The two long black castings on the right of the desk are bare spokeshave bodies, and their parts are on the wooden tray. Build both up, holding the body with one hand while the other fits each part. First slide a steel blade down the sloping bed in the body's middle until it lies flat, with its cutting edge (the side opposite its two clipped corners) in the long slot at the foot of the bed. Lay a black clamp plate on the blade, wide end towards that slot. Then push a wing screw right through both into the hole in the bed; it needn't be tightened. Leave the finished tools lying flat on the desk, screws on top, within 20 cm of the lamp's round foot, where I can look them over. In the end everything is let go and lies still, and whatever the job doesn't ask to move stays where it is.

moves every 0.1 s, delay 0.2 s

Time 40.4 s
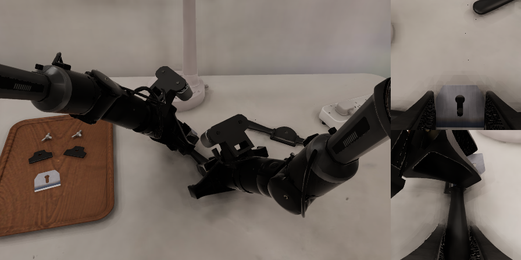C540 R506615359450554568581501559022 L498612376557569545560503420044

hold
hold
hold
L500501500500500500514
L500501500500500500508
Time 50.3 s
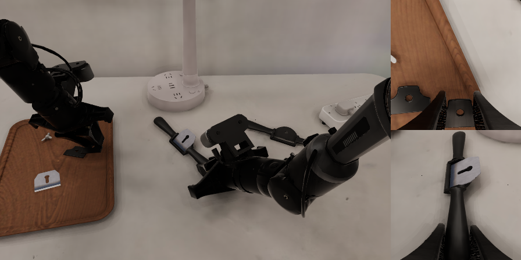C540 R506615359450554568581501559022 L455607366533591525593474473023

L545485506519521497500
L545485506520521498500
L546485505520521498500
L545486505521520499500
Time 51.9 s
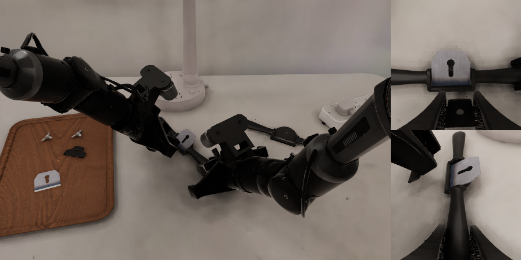C540 R506615359450554568581501559022 L490609368554575537559498419023

L510493506504500499500
L510492506504500498500
L508491506503500498500
L506489505503500498500
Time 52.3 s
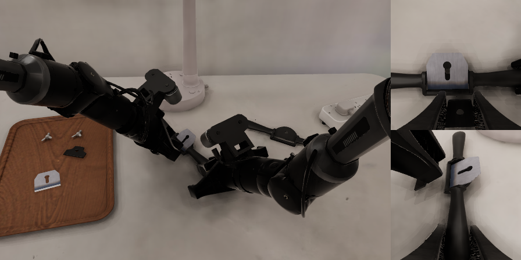C540 R506615359450554568581501559022 L492610368554575538558499419023

L504488506503500499500
L504488505503500499500
L504488505503500499500
L503490504
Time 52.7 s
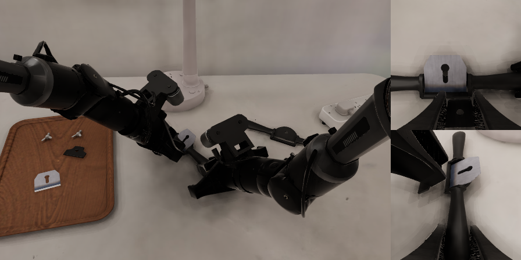C540 R506615359450554568581501559022 L493611368554575538558499419023

L502492503
L501493502
L501495501
L500497501
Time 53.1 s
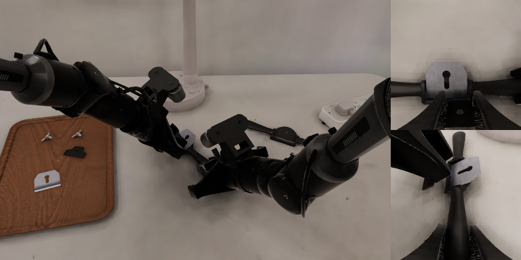C540 R506615359450554568581501559022 L494609369555574539558500419023

hold
hold
hold
L500500506
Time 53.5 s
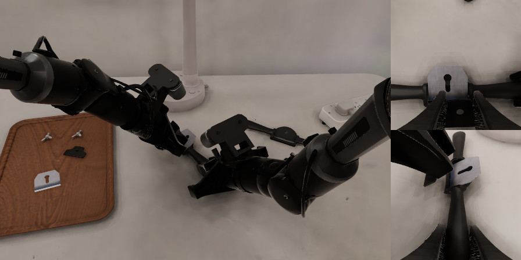C540 R506615359450554568581501559022 L494608369555574540558500419023

L501500512501501499500
L503501516
L503507514
L501509508
L501511503
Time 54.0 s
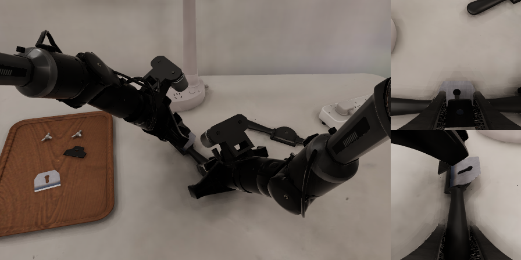C540 R506615359450554568581501559022 L495606374556571542558503418023

L502511499498501500500
L503512498
L504512498
L504511499
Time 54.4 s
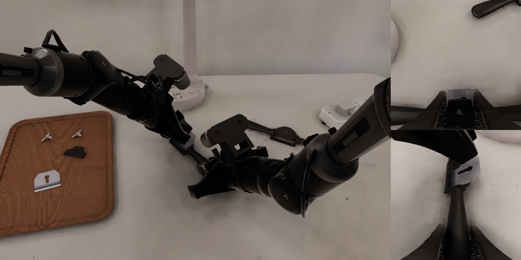C540 R506615359450554568581501559022 L496607376556572542558503418023

L505510500
L505510500
L504511500
L501510500
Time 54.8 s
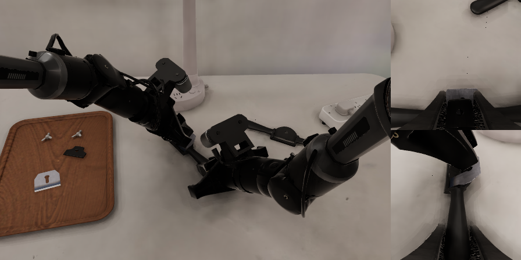C540 R506615359450554568581501559022 L497609376556572541557503418023

L500509500
L499507500
L499507500
L499507500
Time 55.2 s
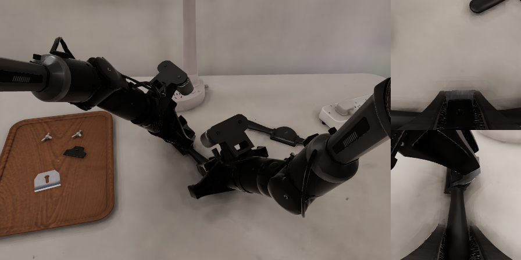C540 R506615359450554568581501559022 L497610376556572541557502418023

L499507500
L499507500
L499506500
L500505499
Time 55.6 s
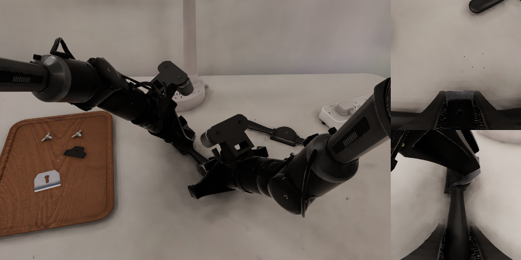C540 R506615359450554568581501559022 L498610376556572541556502417023

L500503500
hold
hold
hold
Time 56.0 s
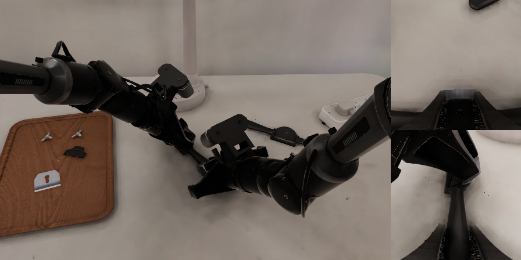C540 R506615359450554568581501559022 L498611376556572540557501418023

hold
hold
L500500500500500500514
L500499500500500500508
hold
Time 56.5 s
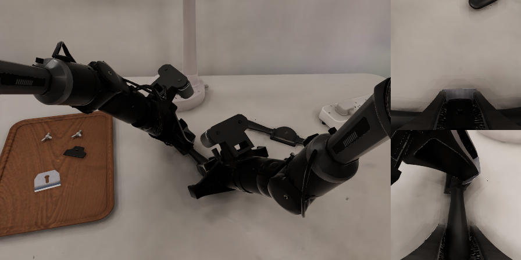C540 R506615359450554568581501559022 L498612376556572540557501418025

hold
hold
hold
hold
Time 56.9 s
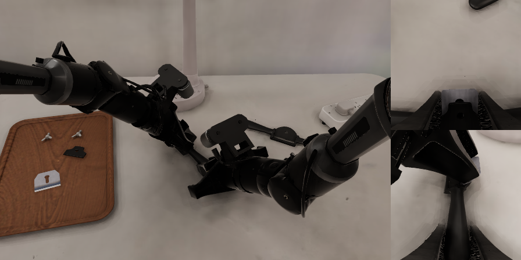C540 R506615359450554568581501559022 L498611376556572540557501418031

L497493498
L495486496
L483479494499495500500
L471476492498490500500
L460484495498484499500
L454493499498480499500
L462499502499483499500
